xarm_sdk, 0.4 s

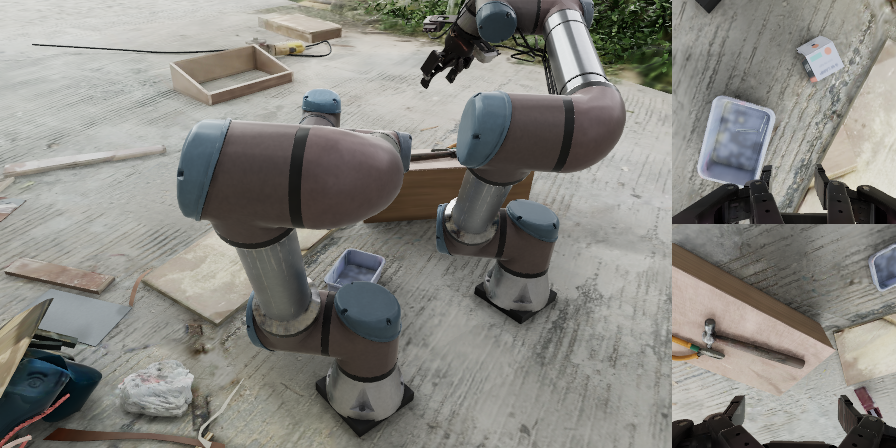R 377 -303 419, 47 3 -88, 2 100 4, 88. L 330 105 182, 12 -5 -99, 73 69 5, 44. Camera -504 709 845, 66 -52 -54, -61 -79 1
right.set_servo_cartesian([377.1, -302.6, 418.8, 177.1, 27.7, 177.4])
right.set_gripper_position(850)
left.set_servo_cartesian([329.9, 104.7, 182.2, 176.9, 7.1, 133.1])
left.set_gripper_position(426)

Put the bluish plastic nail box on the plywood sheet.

left.set_servo_cartesian([315.3, 59.2, 85.4, 180.0, -0.1, 117.4])
left.set_gripper_position(429)
